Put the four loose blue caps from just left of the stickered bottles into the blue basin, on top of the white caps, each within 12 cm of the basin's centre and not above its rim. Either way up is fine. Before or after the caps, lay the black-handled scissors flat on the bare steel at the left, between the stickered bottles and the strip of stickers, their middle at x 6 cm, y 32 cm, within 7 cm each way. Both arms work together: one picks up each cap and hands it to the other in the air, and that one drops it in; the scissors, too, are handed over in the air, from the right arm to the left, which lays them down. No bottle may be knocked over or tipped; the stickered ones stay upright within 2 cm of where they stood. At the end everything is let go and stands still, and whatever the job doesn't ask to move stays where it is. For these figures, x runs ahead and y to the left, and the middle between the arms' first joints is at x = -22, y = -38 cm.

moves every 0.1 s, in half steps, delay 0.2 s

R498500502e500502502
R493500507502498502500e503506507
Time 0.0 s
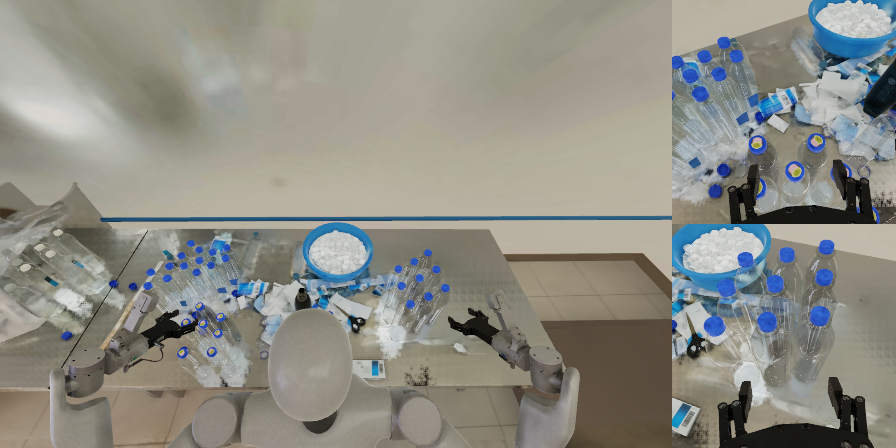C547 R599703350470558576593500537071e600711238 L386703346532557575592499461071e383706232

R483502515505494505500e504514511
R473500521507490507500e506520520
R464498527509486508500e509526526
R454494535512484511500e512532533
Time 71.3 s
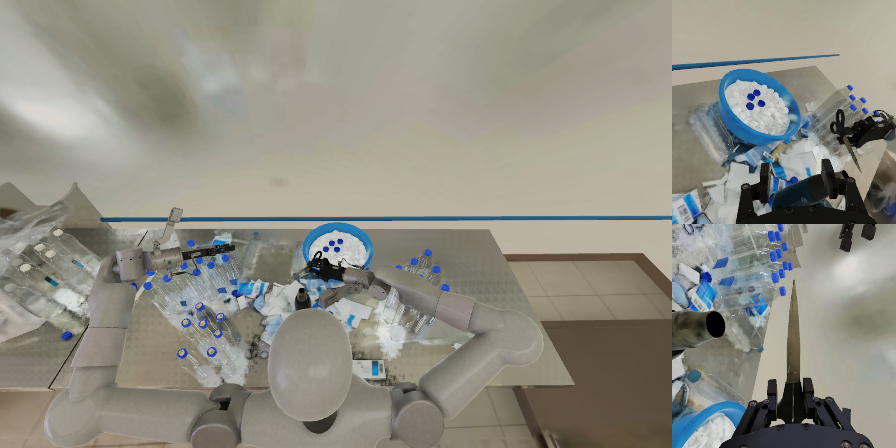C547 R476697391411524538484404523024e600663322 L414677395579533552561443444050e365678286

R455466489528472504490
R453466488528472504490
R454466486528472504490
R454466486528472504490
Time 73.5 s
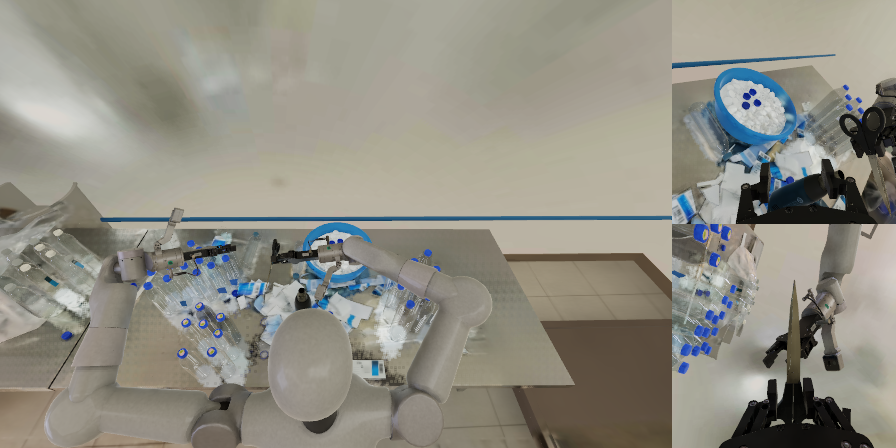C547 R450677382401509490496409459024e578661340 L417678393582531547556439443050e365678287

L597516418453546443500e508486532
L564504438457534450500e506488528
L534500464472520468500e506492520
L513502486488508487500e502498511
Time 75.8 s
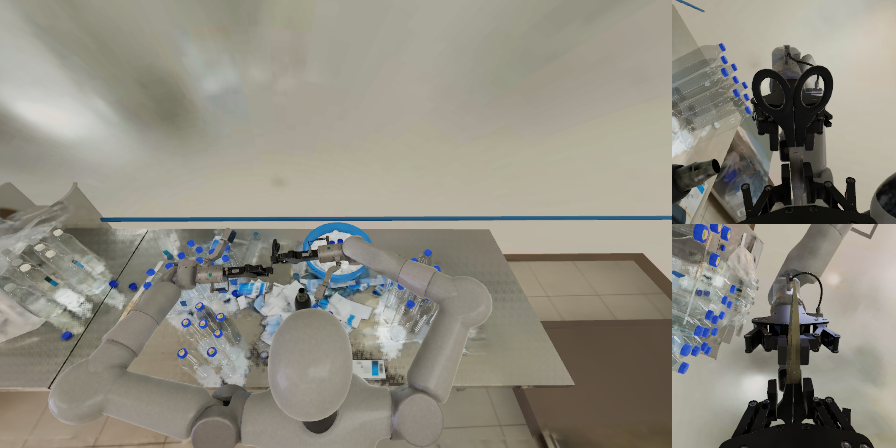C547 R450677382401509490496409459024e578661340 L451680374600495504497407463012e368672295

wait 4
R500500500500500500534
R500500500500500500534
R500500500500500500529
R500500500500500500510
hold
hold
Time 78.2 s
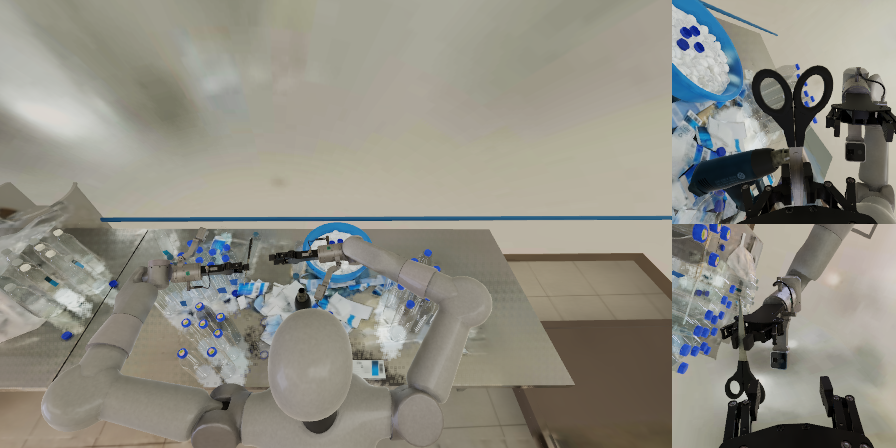C547 R450677382401508490496409459056e578661340 L421696388593524529533412466012e368670292

L210558479487442552490e501490467
L212544442484442548490e500492469
L232532412481444543490e500494471
L267520392480450537490e499496473
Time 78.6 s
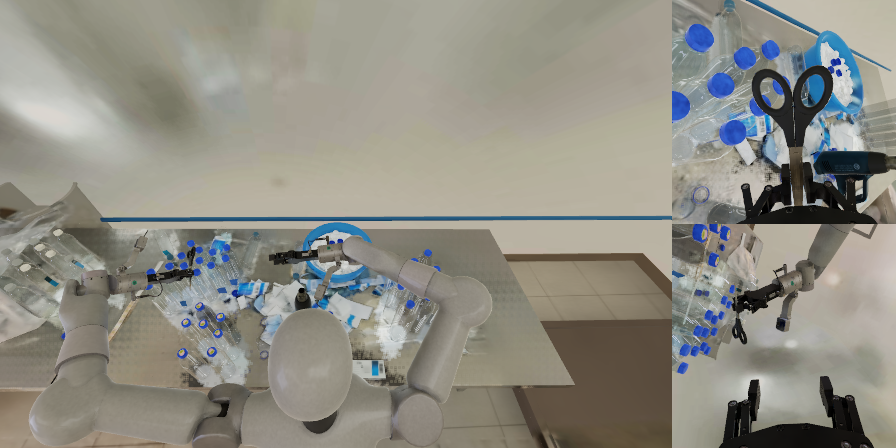C547 R450677382401508490496409459056e578661340 L364712388559558556573432494012e368668286

L312510392482458529490e500498480
L364502408486466520490e499500484
L422498441492480511490e500500490
L472498478499492504490e499500496
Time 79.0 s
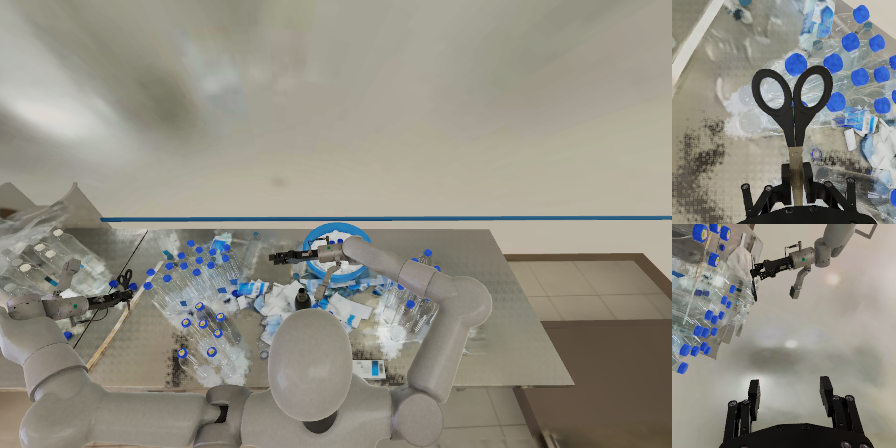C547 R450677382401508490496409459056e578661340 L320717367521577560584454529012e368667281

L495500495
hold
hold
hold
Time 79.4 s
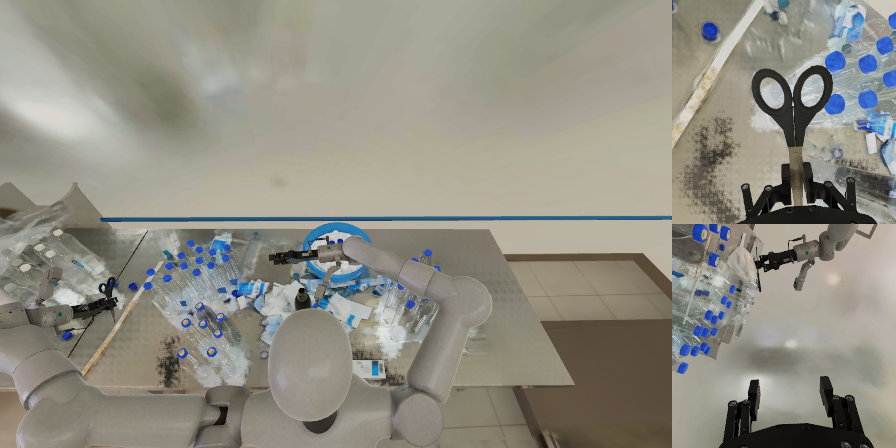C547 R450677382401508490496409459056e578661340 L313717362515579559583458536012e368667280

L499532494491506506490e499502506
L494614468469520522490e496512507
L493696437450536537490e493522507
L502724421445548540490e491530502
L511694427456548534490e492528500
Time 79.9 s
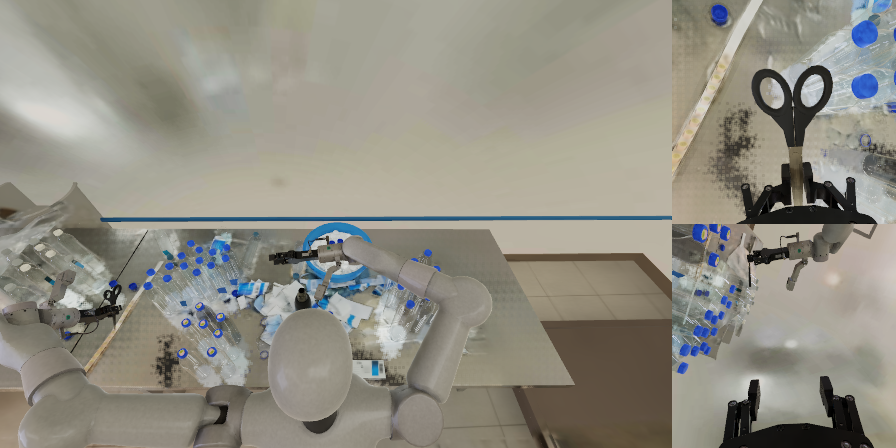C547 R450677382401508490496409459056e578661340 L311731358509588546591474532012e368668281

L518624455474536519490e494518499
L512552480489516506490e498508502
L503510496
hold
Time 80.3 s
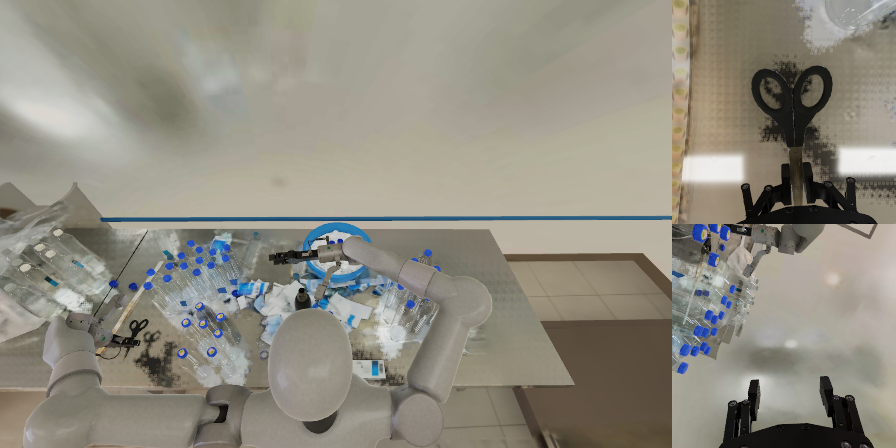C547 R450677382401508490496409459056e578661340 L313764346499598519600499507012e366673281

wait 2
L498514500
L498526500
L500532498
L500522500
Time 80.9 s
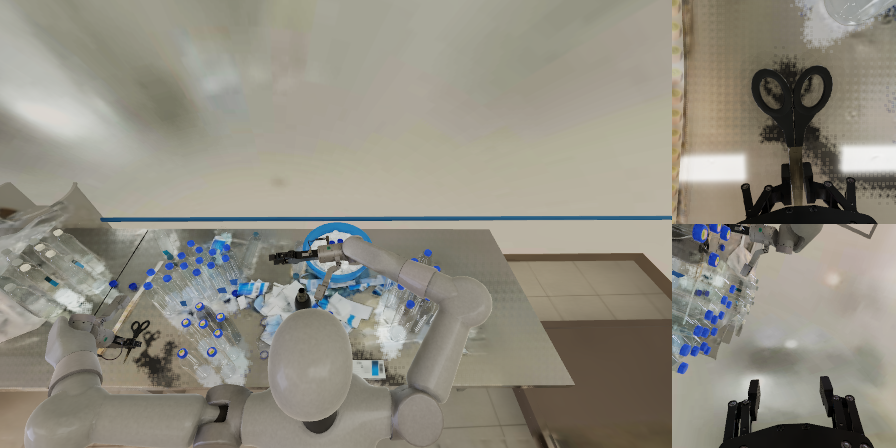C547 R450677382401508490496409459056e578661340 L313767346499598519600499507012e366674281

L498522500
L498526500
L498530498
L498522500
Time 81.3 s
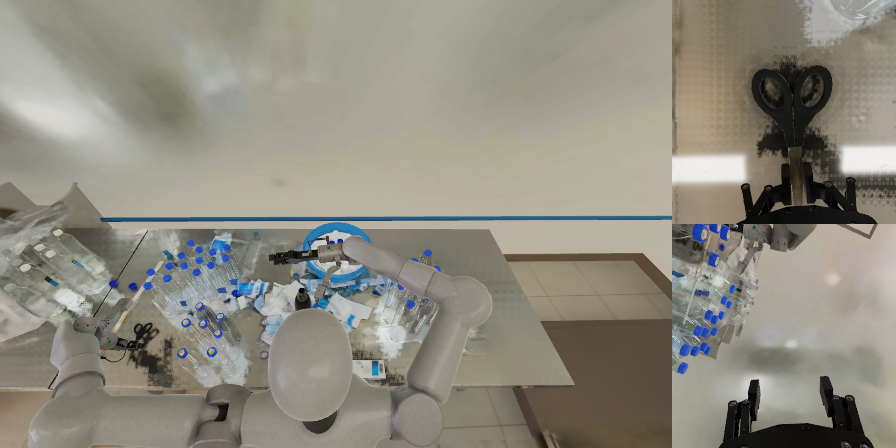C547 R450677382401508490496409459056e578661340 L313771346499598519600499507012e365677281

L498510500500498500524
L498502500500498500524
L498500500500500500519
L498500500500500500505
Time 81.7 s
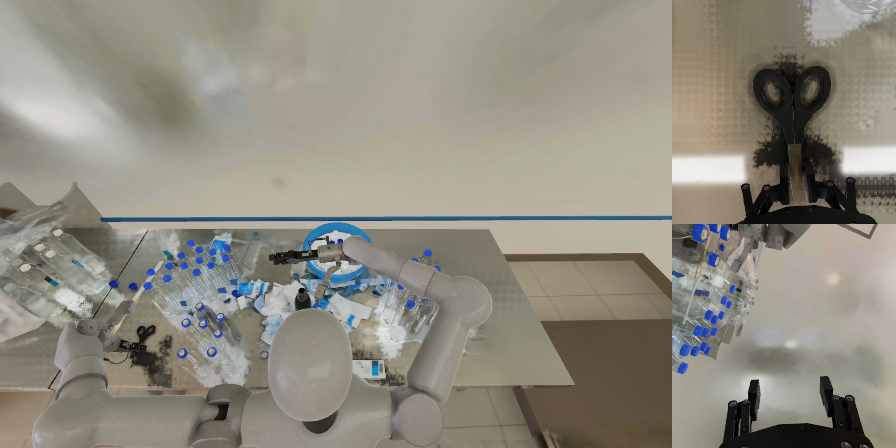C547 R450677382401508490496409459056e578661340 L313774346499598519600499507023e365680281

hold
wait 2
L500458498
L500416498
L496392501
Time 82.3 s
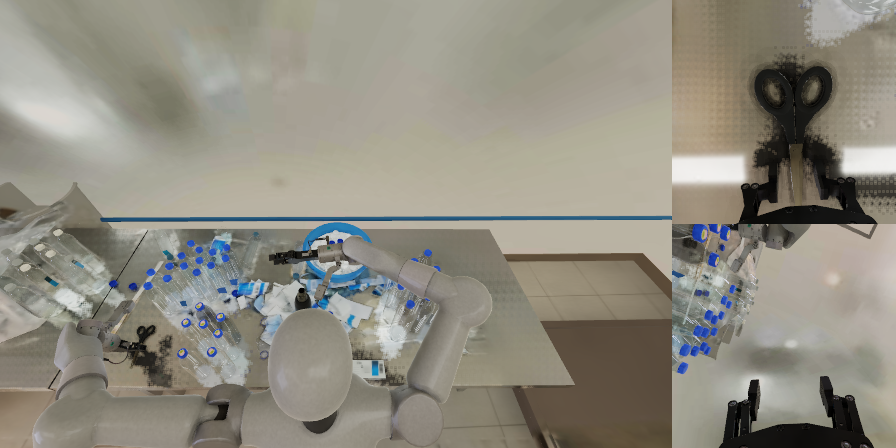C547 R450677382401508490496409459056e578661340 L313773345500598519600499508035e365678281

L498394502
L500438502
L498480502
hold
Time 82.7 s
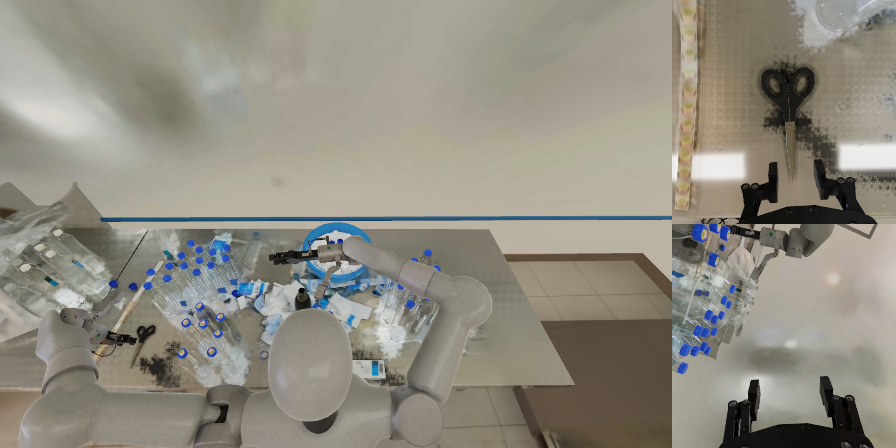C547 R450677382401508490496409459056e578661340 L312753346499598519600500507035e368667281

hold
hold
hold
hold
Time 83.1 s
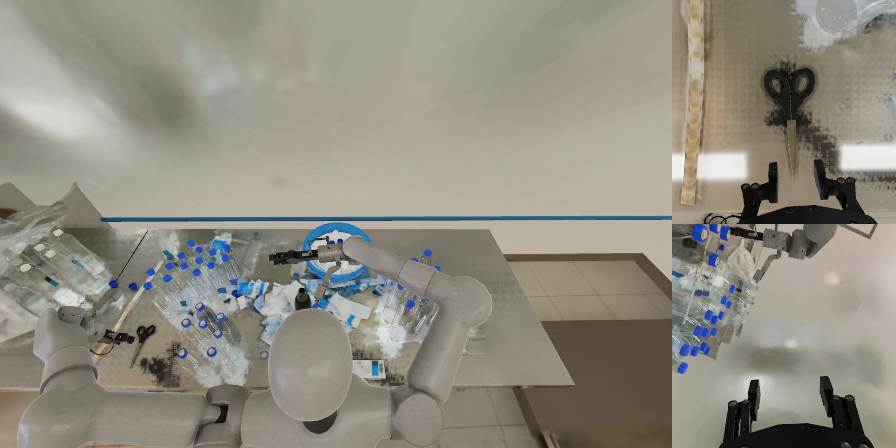C547 R450677382401508490496409459056e578661340 L312753346499598519600500507035e368666281

hold
hold
hold
hold
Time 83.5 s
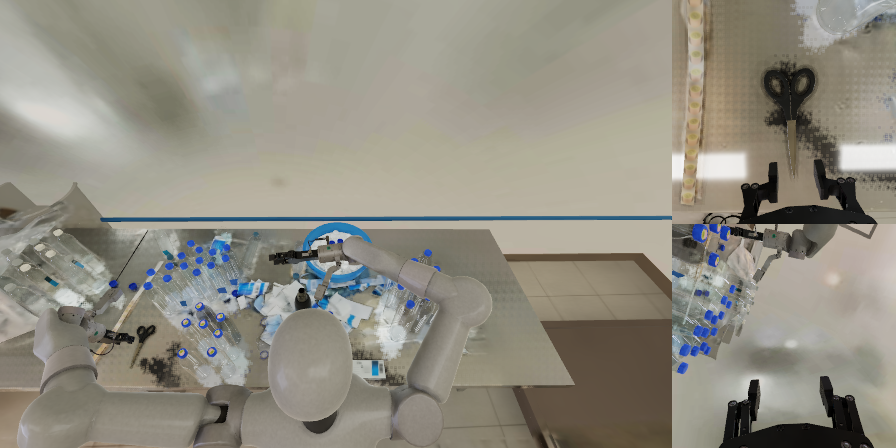C547 R450677382401508490496409459056e578661340 L312753346499598519600500507035e368666281

hold
hold
hold
hold
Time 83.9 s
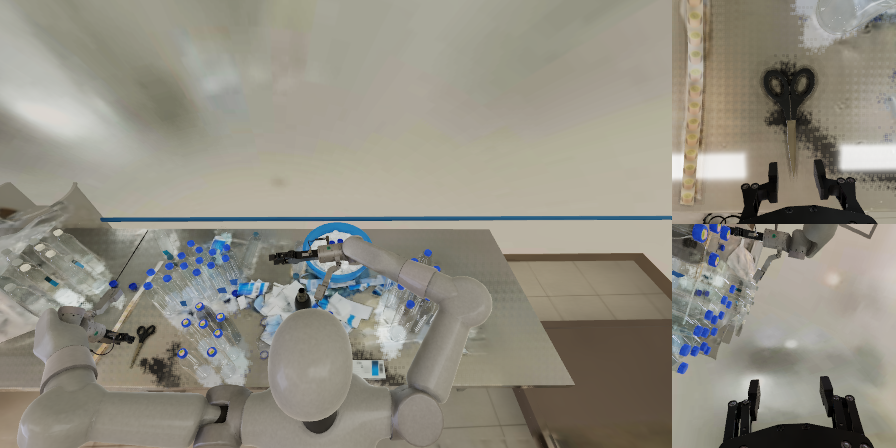C547 R450677382401508490496409459056e578661340 L312753346499598519600500507035e368666281

done
